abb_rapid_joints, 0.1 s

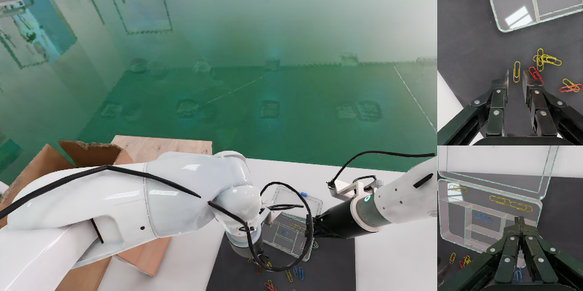R joints 91 -74 -72 36 -98 -67 107, 485 -94 36, 9 30 -95, -4 -95 -31, 0. L joints -92 82 83 -69 115 80 -122, 391 55 36, 5 -5 -100, -46 -89 2, 18. Camera 225 20 713, 60 25 -76, 26 -96 -12
T_ROB_R: MoveAbsJ [91.4,-74.3,-71.8,36.2,-97.6,-67.4,106.6], vmax, fine, tool0;
T_ROB_R: g_MoveTo 0.0;
T_ROB_L: MoveAbsJ [-91.8,82.4,83.3,-68.6,115.0,79.8,-122.1], vmax, fine, tool0;
T_ROB_L: g_MoveTo 18.0;

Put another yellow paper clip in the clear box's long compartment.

T_ROB_R: MoveAbsJ [91.2,-74.5,-72.0,35.9,-97.7,-67.5,106.5], vmax, fine, tool0;
T_ROB_L: MoveAbsJ [-90.1,83.1,84.0,-66.1,115.9,77.8,-120.7], vmax, fine, tool0;
